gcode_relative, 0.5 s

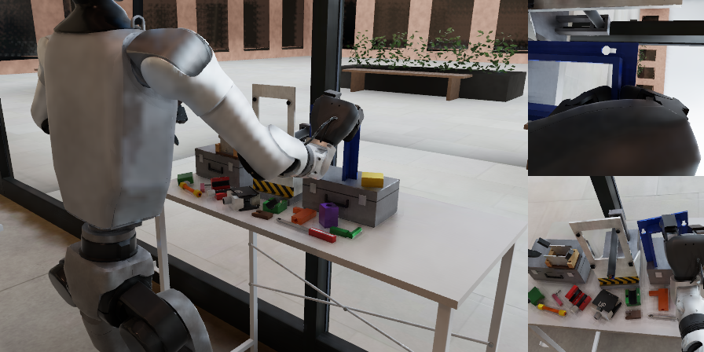R 425 -134 213, 87 46 -20, 17 10 98, 8, tips -23 80 126, -23 95 123, -56 47 56. L 316 186 168, 26 -62 -74, 86 -19 47, 96, tips 18 22 124, 18 136 129, 44 34 51. Camera -389 -638 381, 72 62 -30, 65 -76 0

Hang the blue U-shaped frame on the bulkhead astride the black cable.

T1 G91 G1 X-32.9 Y19.5 Z42.1 A2.0 B1.1 C0.5 S0.0
